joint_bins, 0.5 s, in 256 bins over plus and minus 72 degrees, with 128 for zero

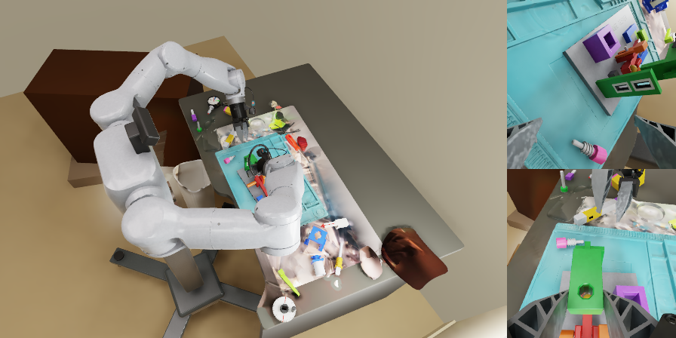R joints 8 -60 -37 -91 72 4 30, 397 63 125, -4 72 -69, 100 6 1, 26. L joints -6 -47 58 -59 -98 27 -68, 419 232 82, -14 -70 -70, -50 -56 66, 82. Camera 68 -577 1118, 26 51 -82, 89 -45 0

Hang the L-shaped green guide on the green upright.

126 127 128 130 128 127 127 32 128 128 128 128 128 128 128 255
